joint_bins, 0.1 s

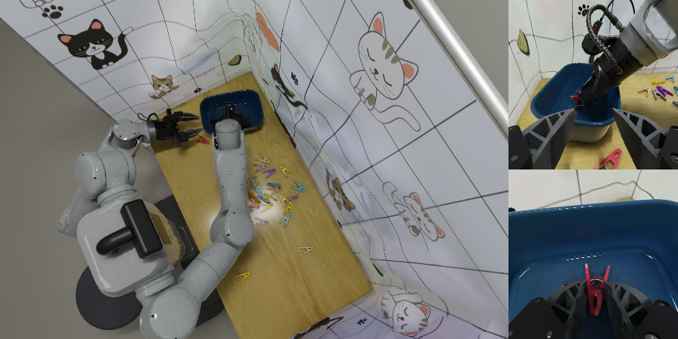R joints -33 -111 7 -49 58 43 -7, 412 338 29, 29 56 -78, 90 -43 3, 20. L joints 134 -99 -135 -130 -11 14 -51, 273 338 106, 92 -15 -35, -15 -99 3, 43. Camera 262 -144 1298, 10 19 -98, 89 -45 0

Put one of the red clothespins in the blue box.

128 128 128 128 128 129 128 132 128 128 128 128 128 128 128 138
